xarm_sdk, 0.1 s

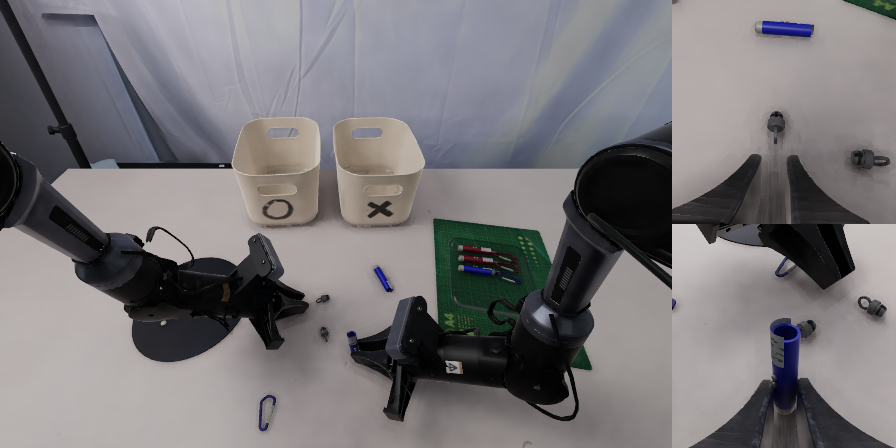R 221 -41 23, 31 81 -49, 93 -36 0, 12. L 305 64 26, 32 -73 -60, -92 -40 1, 14. Camera -9 1 493, 74 -1 -68, -1 -100 0
right.set_servo_cartesian([220.8, -40.8, 22.7, -179.7, -60.7, 68.8])
right.set_gripper_position(102)
left.set_servo_cartesian([305.0, 63.8, 26.5, 179.1, -52.9, -65.6])
left.set_gripper_position(121)

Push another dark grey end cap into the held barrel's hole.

right.set_servo_cartesian([218.7, -42.6, 18.8, -178.7, -59.3, 67.9])
right.set_gripper_position(0)
left.set_servo_cartesian([305.9, 62.7, 25.6, 179.0, -53.8, -65.5])
left.set_gripper_position(114)
